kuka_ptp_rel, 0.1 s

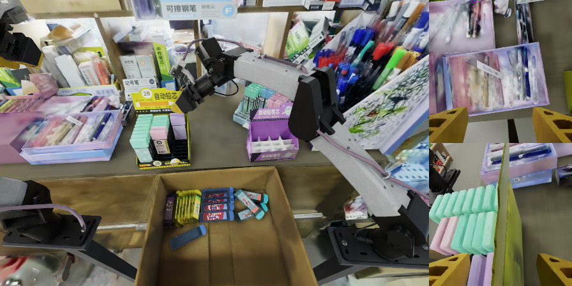R joints 45 154 151 -47 -53 -25, 344 128 146, -29 84 -46, 94 17 -28, 52. L joints 13 76 98 -84 6 12, 270 448 308, 48 1 -88, 1 -100 -1, 51. Camera -149 -28 492, 69 5 -72, 5 -100 -2

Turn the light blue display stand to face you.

R: PTP_REL {A1 -1.08, A2 -2.05, A3 -2.30, A4 -1.43, A5 -0.66, A6 -1.99}
R: GRIP(52.4)
L: GRIP(52.3)
